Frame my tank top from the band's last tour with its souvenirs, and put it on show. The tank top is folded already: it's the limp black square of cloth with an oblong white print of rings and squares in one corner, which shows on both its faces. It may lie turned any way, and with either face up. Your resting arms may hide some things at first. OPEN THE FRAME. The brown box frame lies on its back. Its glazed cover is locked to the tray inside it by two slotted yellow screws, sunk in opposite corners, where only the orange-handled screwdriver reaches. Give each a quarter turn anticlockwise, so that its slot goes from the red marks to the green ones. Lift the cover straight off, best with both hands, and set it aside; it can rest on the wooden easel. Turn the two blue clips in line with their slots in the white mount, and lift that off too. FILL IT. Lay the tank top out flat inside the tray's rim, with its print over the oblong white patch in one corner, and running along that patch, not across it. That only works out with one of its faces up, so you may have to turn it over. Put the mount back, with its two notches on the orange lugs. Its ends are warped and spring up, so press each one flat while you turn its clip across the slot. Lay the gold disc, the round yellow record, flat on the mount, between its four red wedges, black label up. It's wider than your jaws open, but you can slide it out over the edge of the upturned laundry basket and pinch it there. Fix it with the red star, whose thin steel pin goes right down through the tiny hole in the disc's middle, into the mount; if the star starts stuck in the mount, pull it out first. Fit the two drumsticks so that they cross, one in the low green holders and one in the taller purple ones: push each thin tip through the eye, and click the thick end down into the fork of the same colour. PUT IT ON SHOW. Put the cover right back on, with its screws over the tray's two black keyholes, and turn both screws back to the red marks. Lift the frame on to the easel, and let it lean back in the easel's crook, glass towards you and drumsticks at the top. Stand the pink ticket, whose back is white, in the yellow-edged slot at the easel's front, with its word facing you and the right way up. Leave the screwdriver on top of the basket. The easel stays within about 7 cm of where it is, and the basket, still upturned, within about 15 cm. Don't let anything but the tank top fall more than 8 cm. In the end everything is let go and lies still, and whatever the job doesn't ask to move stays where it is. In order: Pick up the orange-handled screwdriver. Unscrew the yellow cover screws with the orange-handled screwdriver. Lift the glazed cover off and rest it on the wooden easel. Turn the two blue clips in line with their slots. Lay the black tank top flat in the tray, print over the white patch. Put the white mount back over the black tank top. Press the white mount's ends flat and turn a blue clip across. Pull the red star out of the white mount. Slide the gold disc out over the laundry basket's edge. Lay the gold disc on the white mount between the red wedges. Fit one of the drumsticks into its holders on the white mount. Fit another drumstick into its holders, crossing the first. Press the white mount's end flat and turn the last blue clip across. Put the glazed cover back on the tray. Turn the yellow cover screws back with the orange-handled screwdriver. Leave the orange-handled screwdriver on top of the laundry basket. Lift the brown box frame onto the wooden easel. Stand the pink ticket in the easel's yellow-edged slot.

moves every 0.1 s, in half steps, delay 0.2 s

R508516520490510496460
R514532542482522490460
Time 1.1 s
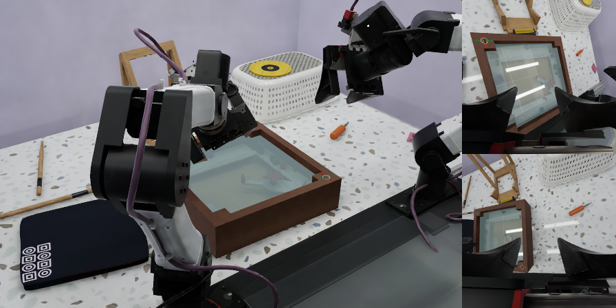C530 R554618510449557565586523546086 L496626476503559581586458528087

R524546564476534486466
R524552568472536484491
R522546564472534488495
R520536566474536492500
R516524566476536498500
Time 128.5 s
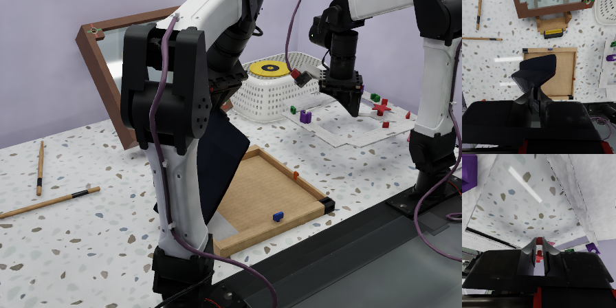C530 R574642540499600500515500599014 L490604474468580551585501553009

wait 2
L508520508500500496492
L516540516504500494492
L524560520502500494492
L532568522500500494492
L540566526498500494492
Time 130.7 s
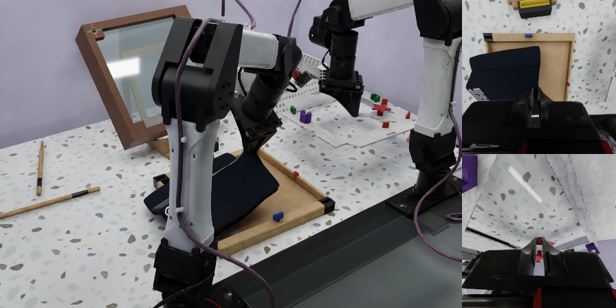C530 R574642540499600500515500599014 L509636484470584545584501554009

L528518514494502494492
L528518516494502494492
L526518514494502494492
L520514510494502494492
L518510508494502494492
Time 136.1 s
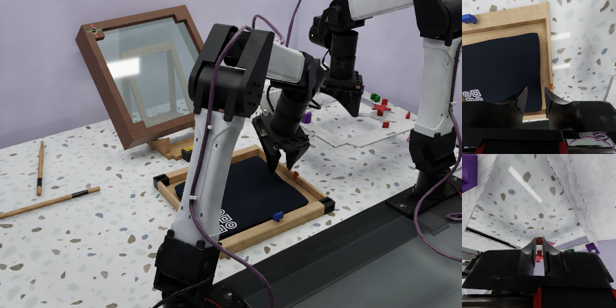C530 R574642540499600500515500599014 L522647492481591538590500544039

L398472434484502504500
L424470448488502502500
L426464452490504500500
L424462452492504498500
L410466442490504498500
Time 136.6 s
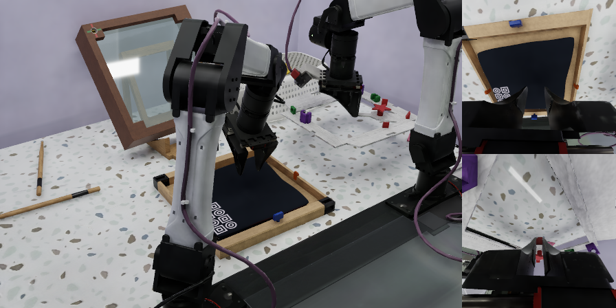C530 R574642540499600500515500599014 L506646486480593530589504546039

L428464454494502500500
L428464456496502500500
L428468452494504498500
L416474442492504498500
L430470456494502498500
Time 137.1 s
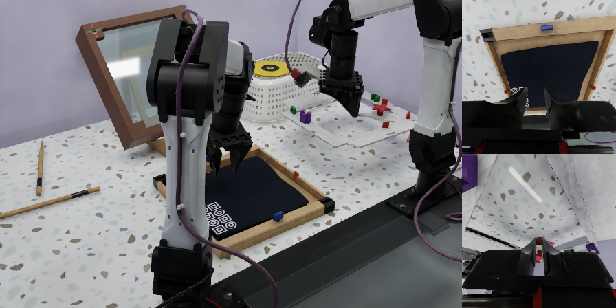C530 R574642540499600500515500599014 L494645480482595526589504546039

L430470456496504498500
L432472452496506496500
L420474442494506496500
L434472454
L436470456498506498500
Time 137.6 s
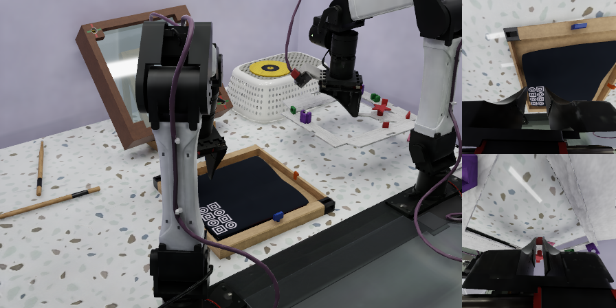C530 R574642540499600500515500599014 L481645475484596522588504547039

L438474452498508496500
L428478444496506494500
L438476452
L450474458498502498500
L464476460498502498500
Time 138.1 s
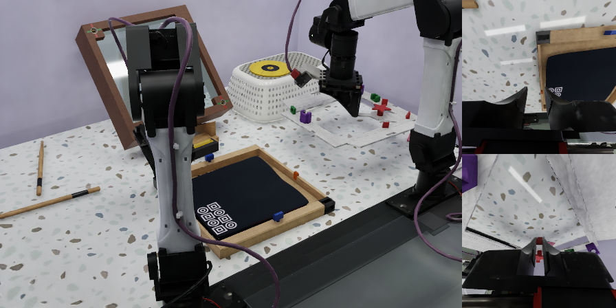C530 R574642540499600500515500599014 L464644469486597520587502550039

L466476460
L464476458498498498500
L472476460498498500500
L482478464
L486478464498500498500
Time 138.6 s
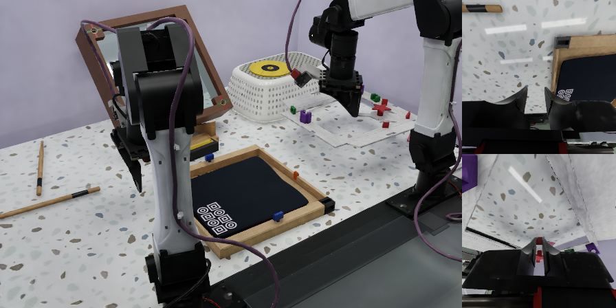C530 R574642540499600500515500599014 L457644466487597520586501551039

L486478466498498498500
L486478466
L488478466498498498500
L494478468
L498478470
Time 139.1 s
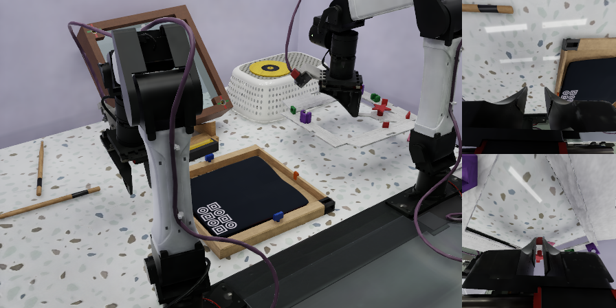C530 R574642540499600500515500599014 L453644465487597519585501552039

L502478472
L504476474
L504478472
L504480476
L504486482
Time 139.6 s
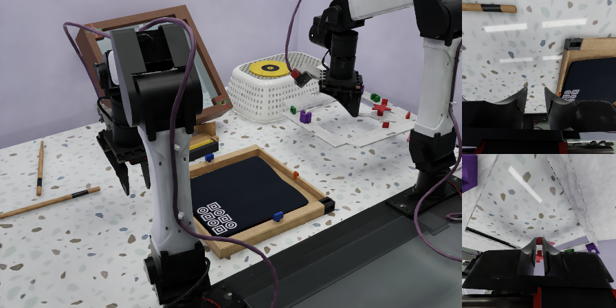C530 R574642540499600500515500599014 L453643463488597519585501552039

L504496490
L502504494
L500506498
L500504502
L500504502
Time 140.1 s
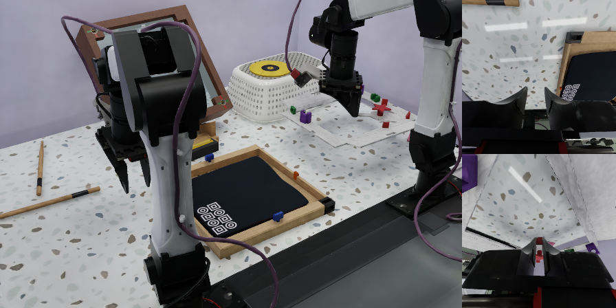C530 R574642540499600500515500599014 L453641461488597519585501552039

L498504504
L498504504
L498502504
L498502504
L498502504
L498502504
L498502504
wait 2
L498498504
L498498504
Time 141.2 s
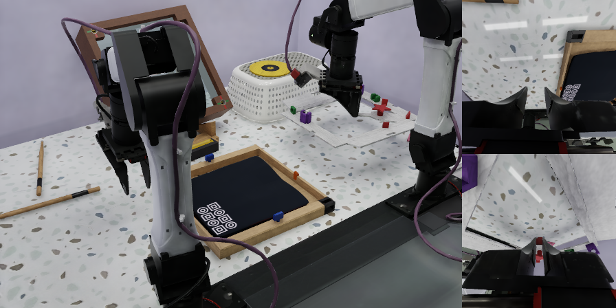C530 R574642540499600500515500599014 L453641461488598518585501552039

R478500480500504500490
R454500460500508500490
R438500444500512500490
R426500434500510502490
R428502432500510502490
R434502438498510500490
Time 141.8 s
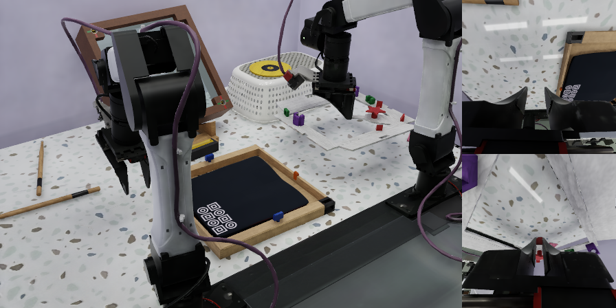C530 R568642535499600500516500599014 L453641461488598518585501552039

R432502436498508500490
R430502436498508500490
R428498442500506502490
R422494444502506504490
R418490446502506504490
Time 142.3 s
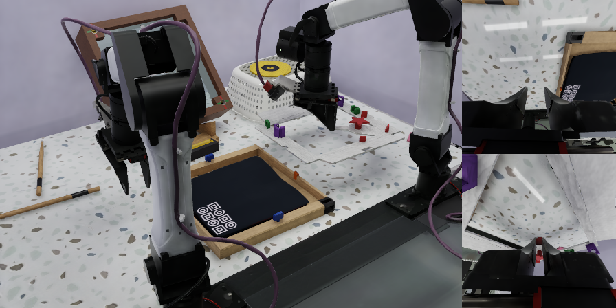C530 R555643522501600499516501599014 L453641461488598518585501552039

R420490448502506504490
R420492444502506502490
R424492440500506502490
R428490442
R428490438
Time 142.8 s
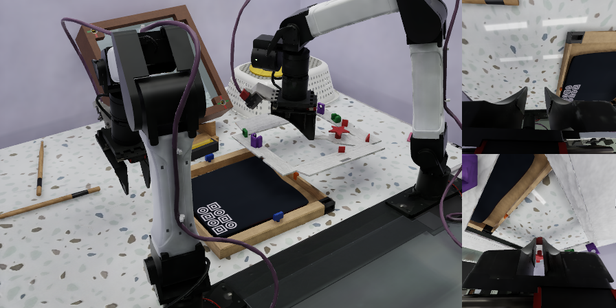C530 R541643512500600499516501599014 L453641461488598518585501552039

R428490436
R432490438500504500490
R430492436
R432490434
R436490438500504498490
